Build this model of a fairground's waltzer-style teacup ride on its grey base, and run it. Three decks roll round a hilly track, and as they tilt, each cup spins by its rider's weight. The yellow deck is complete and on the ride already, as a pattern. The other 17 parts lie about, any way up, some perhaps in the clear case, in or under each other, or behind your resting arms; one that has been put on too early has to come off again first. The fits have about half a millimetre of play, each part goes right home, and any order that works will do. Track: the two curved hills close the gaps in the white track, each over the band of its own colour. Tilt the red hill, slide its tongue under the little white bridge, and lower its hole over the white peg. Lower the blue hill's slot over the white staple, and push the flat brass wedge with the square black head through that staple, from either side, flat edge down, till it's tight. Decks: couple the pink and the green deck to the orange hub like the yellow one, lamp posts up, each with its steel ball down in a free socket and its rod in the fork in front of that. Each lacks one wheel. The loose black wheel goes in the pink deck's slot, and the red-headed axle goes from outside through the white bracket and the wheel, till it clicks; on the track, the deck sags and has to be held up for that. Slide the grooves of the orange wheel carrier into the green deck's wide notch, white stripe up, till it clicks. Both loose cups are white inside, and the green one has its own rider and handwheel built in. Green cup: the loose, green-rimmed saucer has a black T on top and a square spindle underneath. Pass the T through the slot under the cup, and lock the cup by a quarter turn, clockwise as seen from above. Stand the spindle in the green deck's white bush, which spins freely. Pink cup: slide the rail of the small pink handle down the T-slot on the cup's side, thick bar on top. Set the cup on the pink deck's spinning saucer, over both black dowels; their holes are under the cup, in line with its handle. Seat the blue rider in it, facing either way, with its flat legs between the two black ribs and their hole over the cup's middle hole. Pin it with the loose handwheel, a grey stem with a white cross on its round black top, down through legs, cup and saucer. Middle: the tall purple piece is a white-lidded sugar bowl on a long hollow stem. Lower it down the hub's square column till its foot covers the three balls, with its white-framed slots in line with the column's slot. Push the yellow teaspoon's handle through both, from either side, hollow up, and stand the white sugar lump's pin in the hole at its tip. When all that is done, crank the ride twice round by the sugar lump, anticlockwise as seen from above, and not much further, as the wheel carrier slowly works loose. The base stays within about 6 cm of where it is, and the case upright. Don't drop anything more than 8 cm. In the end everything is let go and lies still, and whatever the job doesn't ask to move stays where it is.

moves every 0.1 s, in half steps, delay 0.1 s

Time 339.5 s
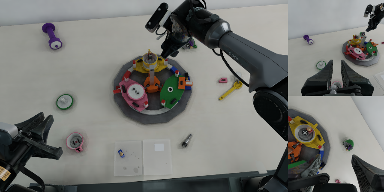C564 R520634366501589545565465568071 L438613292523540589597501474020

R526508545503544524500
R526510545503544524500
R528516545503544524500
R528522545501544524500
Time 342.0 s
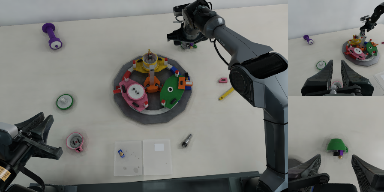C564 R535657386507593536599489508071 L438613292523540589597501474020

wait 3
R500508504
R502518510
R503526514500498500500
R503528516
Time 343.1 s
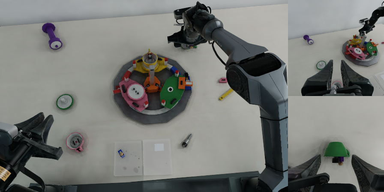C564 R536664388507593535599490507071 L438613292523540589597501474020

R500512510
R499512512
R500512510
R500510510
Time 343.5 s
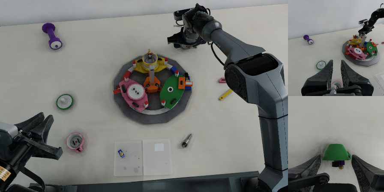C564 R536666389507593535599490507071 L438613292523540589597501474020

R500508510
R500504508
R500500504
R498498504
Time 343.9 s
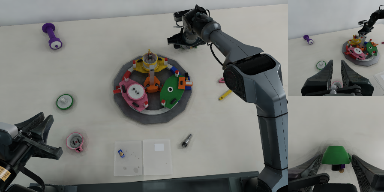C564 R536668390507593535599490507071 L438613292523540589597501474020

hold
hold
hold
hold
R500500500500498498460
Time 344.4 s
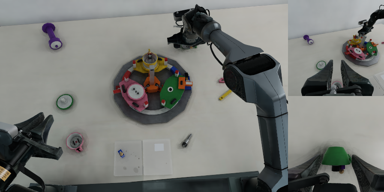C564 R536668390506593536599490508071 L438613292523540589597501474020

R500502500500498498460
R500500500500500500460
R500500500500500500460
R500502498500500500460
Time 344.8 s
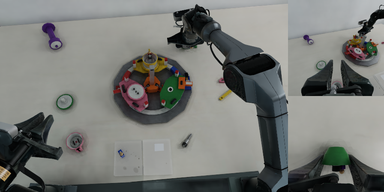C564 R536668391506593536599490508055 L438613292523540589597501474020

R500500500500500500460
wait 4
L496502510488492493500
L493502518477484485500
L493500526471478479500
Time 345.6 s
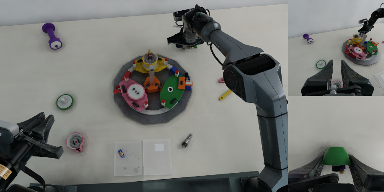C564 R536668391506593536599490508055 L438614293522543587597500475020

L493496528471474477500
L493500528471472477500
L491502530469470476500
L488504531469468476500
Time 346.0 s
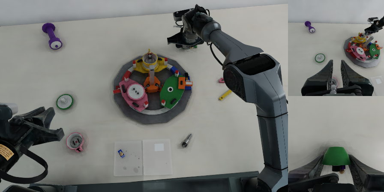C564 R536668391506593536599490508055 L437614297516556581598485491020

L488504531471470481500
L486508531473468481500
L486510531473466481500
L486512533473466481500
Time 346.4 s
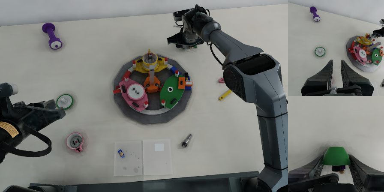C564 R536668391506593536599490508055 L436616303510568572596475510020

L484514533473466483500
L484516533473464485500
L486518533473464485500
L484522533475462485500
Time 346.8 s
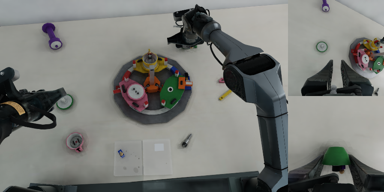C564 R536668391506593536599490508055 L434620309505579561590470532020

L480524533475462487500
L480526533475462487500
L480528531477462489500
L480528531476460491500
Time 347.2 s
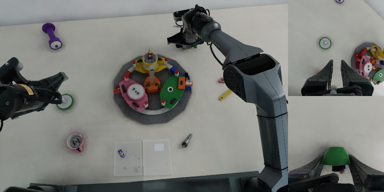C564 R536668391506593536599490508055 L432626315499588548579471554020

L479532529476460491500
L477534529476460491500
L475538527476460493500
L477540525476458493500
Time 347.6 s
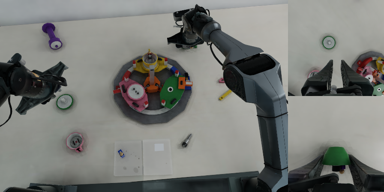C564 R536668391506593536599490508055 L429632320495594534563476574020

L477542523476458495500
L475544521476458497500
L473544521476458497500
L473544517478460499500
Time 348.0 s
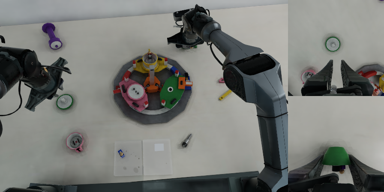C564 R536668391506593536599490508055 L426641324492598519544486588020

L475540513480464499500
L480532509484470499500
L482524505490480500500
L486518503494486502500
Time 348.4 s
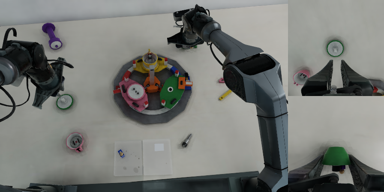C564 R536668391506593536599490508055 L423649327490599507528496596020

L488514501496490502500
L490512503498492502500
L490510505500494500500
L490510507500494500500
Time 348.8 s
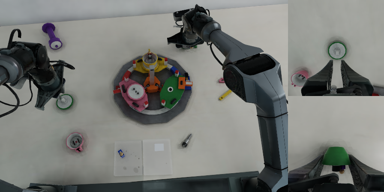C564 R536668391506593536599490508055 L422652327490599503523499597020

L490512507500494500500
L492506506
L492500506
L494496504
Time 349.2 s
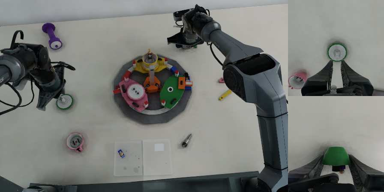C564 R536668391506593536599490508055 L422655327490599502522500598020

L494494504
L494494504
L494494504
L496494504
L498496502
hold
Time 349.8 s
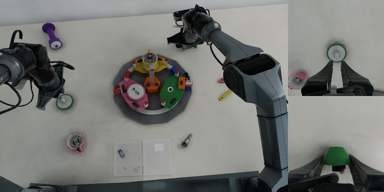C564 R536668391506593536599490508055 L421654328490599503521500598020

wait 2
L498514500
L498528502502500504500
L498530500
L496536494
L496534492
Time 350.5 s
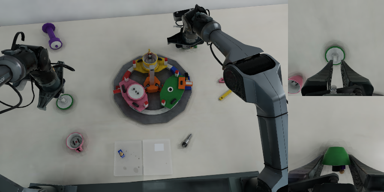C564 R536668391506593536599490508055 L420657329488599505519498598020

L498530492
L498528492
L500528492
L498528492
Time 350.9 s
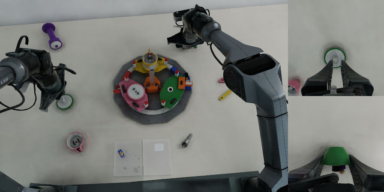C564 R536668391506593536599490508055 L420660329488599505520498598020

L498526492
L498524492
L498522490
L498518490
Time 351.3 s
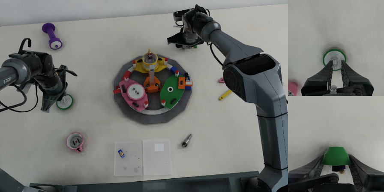C564 R536668391506593536599490508055 L420663329488599505520498598020

L498514490
L500512490
L500510490
L500510490
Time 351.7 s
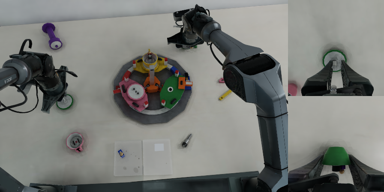C564 R536668391506593536599490508055 L420664329488599505520498598020

L500508490
L500506494
hold
hold
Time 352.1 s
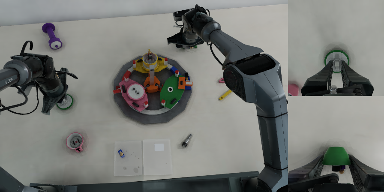C564 R536668391506593536599490508055 L420665328488599503520499598020

L500500500500498500480
L500500500500498500480
L502500500500500500492
L502500500500500500492
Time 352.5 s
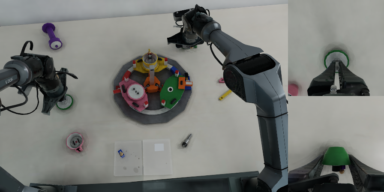C564 R536668391506593536599490508055 L419665328488599503520499598009

L500500500500500500492
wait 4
R500490500 L500488498
R500478500498500502490 L500476498
R498458498 L502456496500498498492
R498438496500498502490 L506434496
R494420504510494498490 L523432487503490488492
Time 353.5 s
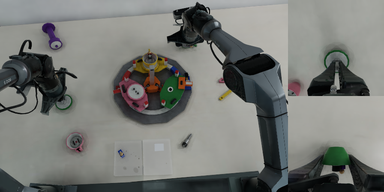C564 R535666391506593535599491509055 L419662327487599502519500598009

R489402513518488497490 L537440478503482480492
R489404517522486497490 L541454476501480478492
R483400523530482494490 L550460468501474472492
R479398527536478492490 L556462459500470468492
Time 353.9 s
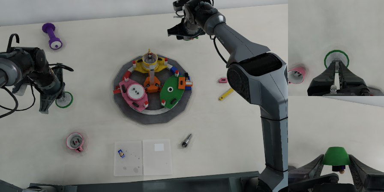C564 R535655393505591542599489513055 L424654325495600503511497599009

R483426521528482493490 L544472468499476476492
R479428519530482494490 L548470468499476474492
R477426519534480494490 L554464467499474470492
R469418518540476494490 L566456461500470464492
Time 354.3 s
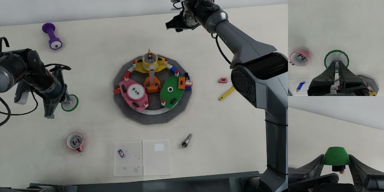C564 R532644396503583555596483520055 L431650320508600504497497600009

R461412518544474494490 L570452459500468460492
R453414512544472496490 L572450462500468458492
R448420505542470498490 L572450464498468458492
R440426495538466500490 L572446466498470458492
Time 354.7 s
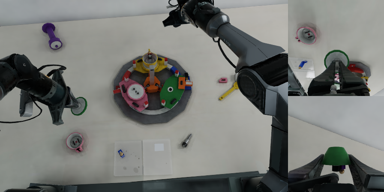C564 R527635399497570571592474530055 L441643314527596507479499598009

R435428487536464500490 L572444466498472458492
R429432474534462502490 L570440467498472456492
R426436466532460504490 L568438469498472454492
R422442456528458505490 L566436469498474454492
